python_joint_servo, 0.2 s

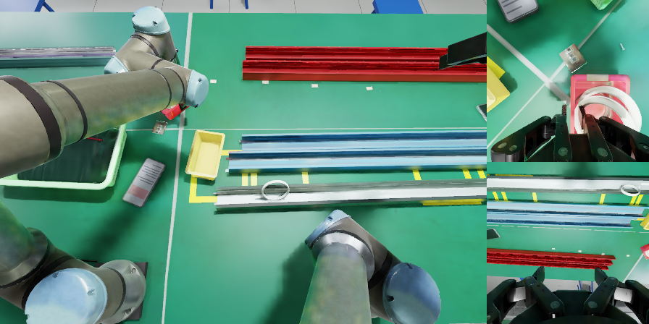R joints 45 -128 110 -96 -71 -42, 375 -387 440, 50 -2 -87, -2 100 -4, 88. L joints 65 -66 105 -129 -91 23, 575 201 48, -1 0 -100, 74 67 0, 23. Camera 71 2 747, 38 -2 -93, -2 -100 2
right.servo_j([0.787, -2.226, 1.921, -1.682, -1.232, -0.729])
right.gripper.move(0.088)
left.servo_j([1.127, -1.150, 1.833, -2.258, -1.584, 0.401])
left.gripper.move(0.023)

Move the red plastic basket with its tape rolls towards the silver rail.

left.servo_j([1.127, -1.146, 1.839, -2.268, -1.584, 0.401])
left.gripper.move(0.000)
